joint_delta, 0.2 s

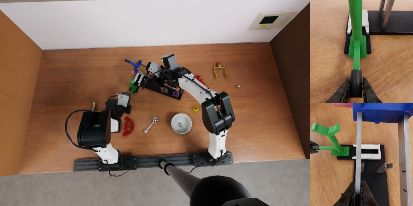R joints 25 121 90 -21 -28 -31, 448 54 130, 29 66 -69, 92 -40 -1, 5. L joints 1 108 20 54 21 13, 365 197 31, 78 -34 -52, -40 -92 0, 13. Camera 29 56 949, 31 -2 -95, -5 -100 0

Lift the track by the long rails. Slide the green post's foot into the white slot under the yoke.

R500500500500500500495 L497504504503496497487
